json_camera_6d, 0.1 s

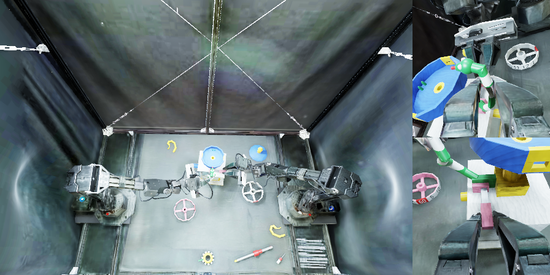R 91 168 1146, -90 11 42, 11 -88 46, 13. L 22 176 1061, 91 -15 38, 19 98 -7, 10. Camera 1236, 3 -46 -89
{"right": {"position": [0.091, 0.168, 1.146], "rotation": [-0.421, -0.466, -0.778, 0.112, -0.878, 0.465], "gripper": 0.013}, "left": {"position": [0.022, 0.176, 1.061], "rotation": [0.367, -0.132, -0.921, 0.186, 0.980, -0.067], "gripper": 0.010}}

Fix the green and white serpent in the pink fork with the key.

{"right": {"position": [0.088, 0.169, 1.145], "rotation": [-0.425, -0.456, -0.782, 0.107, -0.883, 0.457], "gripper": 0.000}, "left": {"position": [0.022, 0.177, 1.061], "rotation": [0.367, -0.132, -0.921, 0.185, 0.980, -0.067], "gripper": 0.000}}
